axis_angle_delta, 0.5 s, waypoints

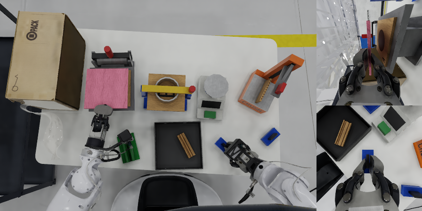R 284 -220 78, 51 50 -70, 70 -72 0, 8. L 436 220 171, 97 -22 -10, -10 1 -99, 6. Camera 300 40 983, 17 0 -99, -3 -100 0

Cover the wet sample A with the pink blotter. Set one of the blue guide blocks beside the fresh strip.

right position: 5.5 -2.5 2.4; rotation: -0.14 -0.04 -0.99 15.6; gripper: 0.0
left position: 0.8 -0.8 -3.4; rotation: -0.56 0.74 0.38 0.4; gripper: 0.4
